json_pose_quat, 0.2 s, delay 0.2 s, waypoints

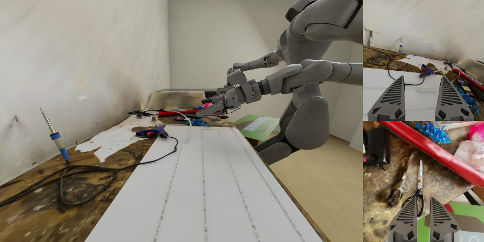R 350 -387 39, 19 -5 -98, -21 -98 1, 43. L 354 266 201, 93 1 -37, 11 -96 27, 116. Camera 176 886 327, 39 -88 -28, -91 -41 -1
{"right": {"position": [0.350, -0.387, 0.039], "rotation": [0.016, 0.990, -0.105, 0.096], "gripper": 0.043}, "left": {"position": [0.354, 0.266, 0.201], "rotation": [0.080, 0.818, 0.124, 0.556], "gripper": 0.116}}

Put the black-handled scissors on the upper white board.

{"right": {"position": [0.361, -0.387, 0.048], "rotation": [0.013, 0.990, -0.105, 0.097], "gripper": 0.044}}
